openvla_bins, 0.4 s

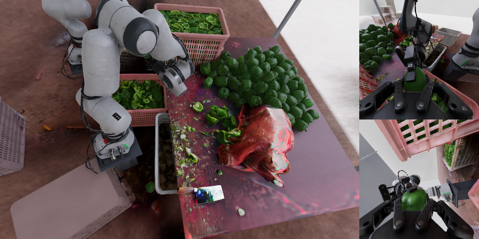R -209 -415 989, -65 -75 15, -39 49 78, 61. L -197 -400 988, 46 82 33, -74 56 -38, 60. Camera 1302, 9 -47 -88

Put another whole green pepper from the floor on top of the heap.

128 128 127 128 128 128 62 128 128 128 128 128 128 255
